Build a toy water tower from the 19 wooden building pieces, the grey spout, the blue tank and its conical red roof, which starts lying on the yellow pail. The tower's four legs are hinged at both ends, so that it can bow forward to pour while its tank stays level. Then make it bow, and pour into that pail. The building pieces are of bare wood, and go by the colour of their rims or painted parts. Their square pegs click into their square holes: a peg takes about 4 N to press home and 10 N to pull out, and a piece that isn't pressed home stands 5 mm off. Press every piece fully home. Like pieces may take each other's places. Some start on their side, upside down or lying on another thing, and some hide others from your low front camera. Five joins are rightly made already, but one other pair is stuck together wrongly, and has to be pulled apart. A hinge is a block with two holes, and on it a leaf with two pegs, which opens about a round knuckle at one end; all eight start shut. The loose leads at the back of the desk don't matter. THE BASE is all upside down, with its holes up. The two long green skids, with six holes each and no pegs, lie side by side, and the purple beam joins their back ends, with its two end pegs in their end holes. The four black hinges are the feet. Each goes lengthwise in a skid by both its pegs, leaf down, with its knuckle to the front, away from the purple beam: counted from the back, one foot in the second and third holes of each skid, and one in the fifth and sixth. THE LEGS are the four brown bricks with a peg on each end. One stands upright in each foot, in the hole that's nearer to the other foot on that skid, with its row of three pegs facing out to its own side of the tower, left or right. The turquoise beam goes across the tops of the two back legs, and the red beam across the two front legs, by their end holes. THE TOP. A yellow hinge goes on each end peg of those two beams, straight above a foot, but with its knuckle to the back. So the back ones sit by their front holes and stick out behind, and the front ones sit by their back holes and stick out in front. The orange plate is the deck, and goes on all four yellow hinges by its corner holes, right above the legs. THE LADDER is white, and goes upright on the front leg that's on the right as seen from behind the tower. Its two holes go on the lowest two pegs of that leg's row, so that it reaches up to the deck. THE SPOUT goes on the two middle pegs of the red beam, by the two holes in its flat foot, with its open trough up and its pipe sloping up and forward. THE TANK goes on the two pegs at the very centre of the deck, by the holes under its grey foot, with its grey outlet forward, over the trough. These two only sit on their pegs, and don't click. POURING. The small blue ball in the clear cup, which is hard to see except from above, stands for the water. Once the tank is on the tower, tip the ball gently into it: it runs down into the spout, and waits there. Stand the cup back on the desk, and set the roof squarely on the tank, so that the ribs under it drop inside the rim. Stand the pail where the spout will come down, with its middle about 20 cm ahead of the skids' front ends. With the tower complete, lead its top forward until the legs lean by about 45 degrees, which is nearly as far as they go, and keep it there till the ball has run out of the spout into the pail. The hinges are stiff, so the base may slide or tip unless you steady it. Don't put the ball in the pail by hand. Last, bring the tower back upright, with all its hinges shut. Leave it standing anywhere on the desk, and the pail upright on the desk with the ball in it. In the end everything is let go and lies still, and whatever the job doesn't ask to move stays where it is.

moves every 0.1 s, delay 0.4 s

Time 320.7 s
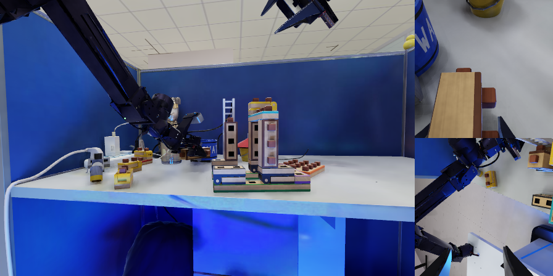C502 R527447347424561521564577506042 L493518401565548558567499426043

R472507513 L502461486505507487490
R473509513 L502463486505507488490
R486506510 L501465483505508488490
R497503508 L500466481505509488490
